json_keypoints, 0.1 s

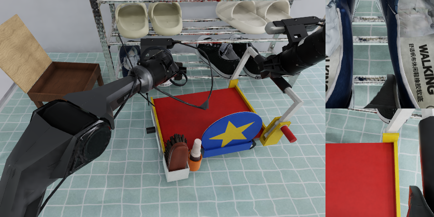R 450 -240 205, 56 10 -82, 19 -98 1, 26. L 580 42 118, 77 -1 -64, -3 -100 -2, 70. Camera 6 48 538, 69 0 -72, -1 -100 -1
{"right": {"points": [383.1, -252.1, 304.0, 446.1, -217.5, 205.3, 454.6, -262.4, 205.6]}, "left": {"points": [487.9, 43.3, 194.5, 578.9, -3.0, 116.9, 581.5, 87.4, 118.8]}}

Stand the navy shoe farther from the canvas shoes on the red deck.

{"right": {"points": [383.6, -253.5, 303.1, 446.6, -219.4, 204.1, 455.0, -264.4, 204.6]}, "left": {"points": [467.2, 55.3, 225.2, 557.3, 18.4, 150.9, 563.1, 67.0, 149.9]}}
